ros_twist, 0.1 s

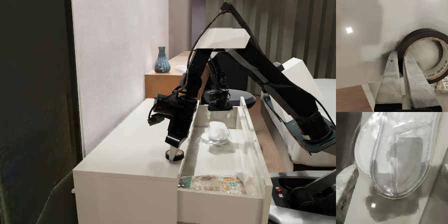R 223 -265 221, 8 -42 -90, -98 -20 0, 100. L 408 437 298, 26 -7 -96, -26 -97 0, 8. Camera 321 1316 699, 11 -95 -28, -99 -11 -1

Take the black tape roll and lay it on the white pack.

right_twist: {linear: {x: 0.016, y: 0.042, z: 0.067}, angular: {x: 0.12, y: -0.04, z: 0.29}}
right_gripper: {position: 0.101}
left_twist: {linear: {x: 0.010, y: 0.004, z: 0.036}, angular: {x: 0.02, y: -0.06, z: -0.01}}
left_gripper: {position: 0.000}
